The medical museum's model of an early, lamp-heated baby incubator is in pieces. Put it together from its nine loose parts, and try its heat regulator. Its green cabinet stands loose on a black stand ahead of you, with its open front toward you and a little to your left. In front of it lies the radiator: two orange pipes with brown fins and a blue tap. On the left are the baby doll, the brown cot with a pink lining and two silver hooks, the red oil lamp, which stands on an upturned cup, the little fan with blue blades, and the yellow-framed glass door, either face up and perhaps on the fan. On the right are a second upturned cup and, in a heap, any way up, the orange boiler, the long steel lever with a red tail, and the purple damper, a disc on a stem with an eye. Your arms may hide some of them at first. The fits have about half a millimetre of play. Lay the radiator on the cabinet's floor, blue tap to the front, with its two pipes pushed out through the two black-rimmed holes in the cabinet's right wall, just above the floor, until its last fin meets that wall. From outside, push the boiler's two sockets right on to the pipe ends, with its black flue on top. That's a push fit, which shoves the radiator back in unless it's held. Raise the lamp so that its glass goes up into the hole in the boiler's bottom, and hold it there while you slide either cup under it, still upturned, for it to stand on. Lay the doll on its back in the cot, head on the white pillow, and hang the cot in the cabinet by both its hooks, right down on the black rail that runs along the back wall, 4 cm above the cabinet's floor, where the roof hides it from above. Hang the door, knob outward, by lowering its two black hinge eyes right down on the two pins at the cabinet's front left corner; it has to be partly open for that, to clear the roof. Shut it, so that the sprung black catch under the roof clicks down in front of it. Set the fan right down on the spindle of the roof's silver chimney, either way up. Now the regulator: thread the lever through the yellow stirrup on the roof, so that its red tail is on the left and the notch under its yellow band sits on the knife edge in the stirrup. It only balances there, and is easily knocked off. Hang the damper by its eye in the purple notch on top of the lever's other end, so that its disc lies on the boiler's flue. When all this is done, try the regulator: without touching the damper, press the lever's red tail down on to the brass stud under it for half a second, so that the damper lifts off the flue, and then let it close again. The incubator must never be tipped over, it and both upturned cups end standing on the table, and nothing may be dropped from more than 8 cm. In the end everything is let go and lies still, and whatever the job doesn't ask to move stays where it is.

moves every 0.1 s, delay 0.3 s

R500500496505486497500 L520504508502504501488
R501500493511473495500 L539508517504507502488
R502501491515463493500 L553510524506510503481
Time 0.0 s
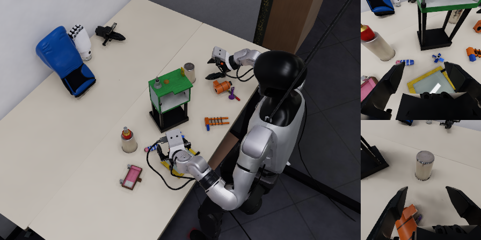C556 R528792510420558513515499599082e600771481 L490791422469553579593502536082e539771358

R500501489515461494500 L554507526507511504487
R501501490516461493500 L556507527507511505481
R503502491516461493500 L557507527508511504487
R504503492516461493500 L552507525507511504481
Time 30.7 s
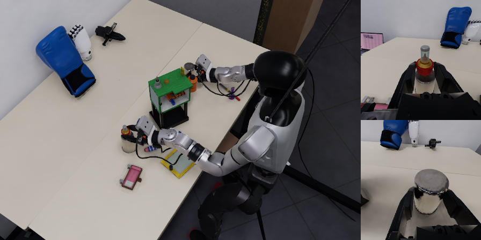C556 R507798513412531536538501592053e587764487 L448782426405517527528501596035e531777390

hold
hold
R499498500
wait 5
R509493487500488500490 L522493503495511495490
R518486473501476500490 L543487507491522490490
R524487461501468500490 L560481511487531487490
R522492452499466501490 L566483516487534485490
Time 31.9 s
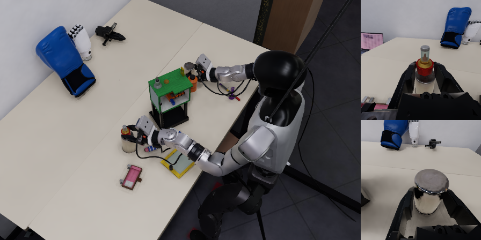C556 R508798513411531535537501593053e589763488 L449782426406517528529501596035e531777389

R521502449499466501490 L567486512486534484490
R522508449499466500490 L567489509486533483490
R520512454500469500490 L566488508485533482490
R520513462500473499490 L566491507484533481490
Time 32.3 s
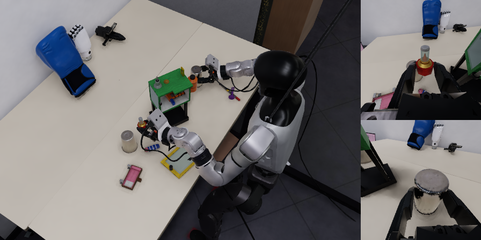C556 R515794502405531503503500600053e597757491 L467774430423534554560508580035e529775380

R516512472500481499490 L570500514491531483490
R513511478500486499490 L575506521498528484490
R509508488500492499490 L569518528507519490490e513514492
R506507494499496499490 L555524530512508497490e529534499
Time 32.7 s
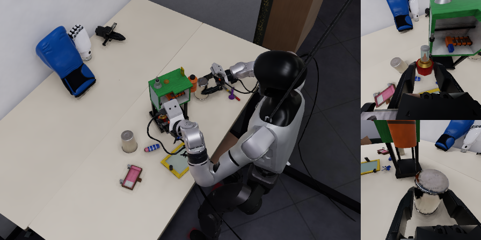C556 R520795487410530469468500595053e600757490 L486768433451554569585511552035e520766375

R504506498 L541529536516501504490
R503505499 L531529540518499508490
R503505499 L514532541520497512490
R503504499 L508533545522499513490
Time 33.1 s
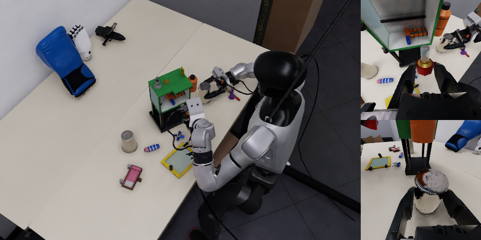C556 R522797483413530460458500591053e599758490 L511775443474553581595499531035e524769372

R503504499 L502529549522498512490
R502503499 L497526548519497510490
L489517541511492506490
L484509535504487503490
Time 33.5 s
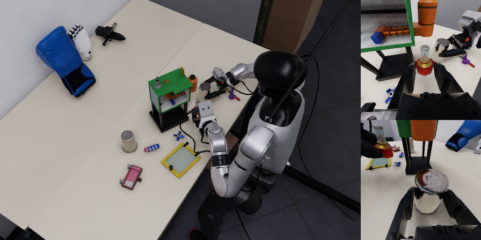C556 R522797483413530460458500591053e599758490 L516786457467530590594501534035e538779373

L486503524500488500490
L490501515499491500490
L494502507498494500490
L496499506499496499490
